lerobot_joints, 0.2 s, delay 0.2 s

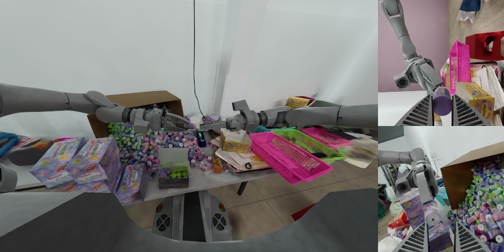R joints 26 -80 -131 -110 88 -2 55, 198 -50 344, 7 98 -20, 93 -13 -34, 38. L joints -24 67 127 -92 31 -62 31, 188 33 356, 0 -98 -19, -3 19 -98, 27. Base. Camera -241 24 603, 86 -1 -50, -1 -100 0
{"right_j1.pos": 26.1, "right_j2.pos": -79.7, "right_j3.pos": -131.4, "right_j4.pos": -109.5, "right_j5.pos": 88.3, "right_j6.pos": -1.9, "right_j7.pos": 55.1, "right_grip.pos": 32, "left_j1.pos": -24.1, "left_j2.pos": 67.4, "left_j3.pos": 126.8, "left_j4.pos": -92.5, "left_j5.pos": 30.8, "left_j6.pos": -61.9, "left_j7.pos": 30.5, "left_grip.pos": 23, "forward.pos": 0.0, "left.pos": 0.0, "turn_left.pos": 0.0}

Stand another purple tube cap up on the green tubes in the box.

{"right_j1.pos": 33.1, "right_j2.pos": -74.9, "right_j3.pos": -131.9, "right_j4.pos": -117.6, "right_j5.pos": 84.9, "right_j6.pos": -19.7, "right_j7.pos": 33.0, "right_grip.pos": 31, "left_j1.pos": -41.2, "left_j2.pos": 66.6, "left_j3.pos": 139.9, "left_j4.pos": -98.5, "left_j5.pos": 12.4, "left_j6.pos": -59.1, "left_j7.pos": -5.2, "left_grip.pos": 20, "forward.pos": -0.1, "left.pos": 0.0, "turn_left.pos": 0.0}
